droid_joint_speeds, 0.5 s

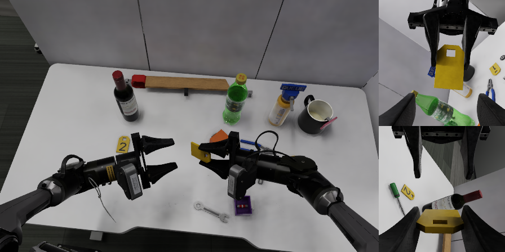R joints 23 88 -46 -83 -52 -5, 266 -12 269, 19 94 -26, 54 12 83, 37. L joints -13 81 -26 63 -65 20, 258 71 264, 40 -91 -7, -56 -18 -81, 59. Camera -4 -7 938, 46 5 -89, 12 -99 0

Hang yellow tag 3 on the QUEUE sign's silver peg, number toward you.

[0.00, 0.00, 0.00, 0.00, 0.00, 0.00, 0.74, 0.00, 0.00, 0.00, 0.00, -0.01, 0.01, 0.40]
